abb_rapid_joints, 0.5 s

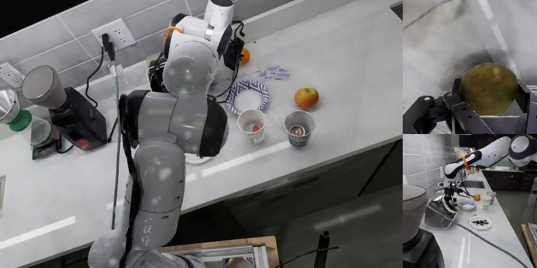R joints -32 50 22 -77 3 116 -87, 697 -115 30, -4 37 -93, -94 30 16, 65. Camera -46 -298 925, 48 20 -85, -5 -97 -26
MoveAbsJ [-31.8,49.6,22.3,-77.2,3.5,116.5,-87.4], vmax, fine, tool0;
g_MoveTo 65.5;

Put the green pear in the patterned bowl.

MoveAbsJ [-33.8,45.8,23.1,-77.5,4.3,112.7,-87.1], vmax, fine, tool0;
g_MoveTo 42.7;
